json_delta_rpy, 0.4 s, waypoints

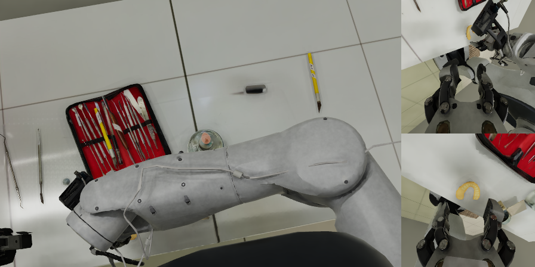R 283 125 51, 0 0 -100, 65 -76 0, 82. L 274 300 193, 0 -66 -75, 0 -75 66, 39. Camera 184 10 967, 27 -5 -96, -20 -98 0

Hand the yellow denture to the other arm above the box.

{"right": {"position": {"x": -0.7, "y": -2.0, "z": -30.5}, "rotation": {"roll": -0.2, "pitch": 0.1, "yaw": -0.3}}, "left": {"position": {"x": -0.1, "y": -0.2, "z": -0.1}, "rotation": {"roll": 0.0, "pitch": 0.0, "yaw": 0.1}, "grip": 0.33}}
